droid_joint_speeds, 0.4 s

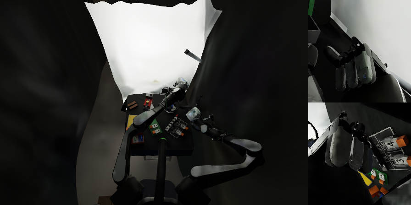R joints -35 -39 45 -127 -17 44, 424 -270 91, 0 1 -100, -92 -40 0, 97, tips 26 133 65, 32 7 74, 20 72 4, 37 72 -9, 51 70 -22. L joints -4 -128 125 50 36 19, 595 -155 207, -11 -29 -95, 92 -40 2, 16, tips 28 -94 80, 26 -51 81, 14 -73 20, 29 -74 7, 44 -78 -6. Camera -118 18 1182, 54 2 -84, 1 -100 -1

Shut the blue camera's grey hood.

[0.00, 0.00, 0.00, 0.00, 0.00, 0.00, 0.00, 0.000, 0.000, 0.000, 0.000, 0.000, 0.000, 0.000, 0.000, 0.000, 0.000, 0.000, 0.000, 0.000, 0.000, 0.000, 0.03, -0.01, 0.06, -0.16, -0.13, 0.02, 0.77, 0.000, 0.000, 0.000, 0.000, 0.000, 0.000, 0.000, 0.000, 0.000, 0.000, 0.000, 0.000, 0.000, 0.000, 0.000]
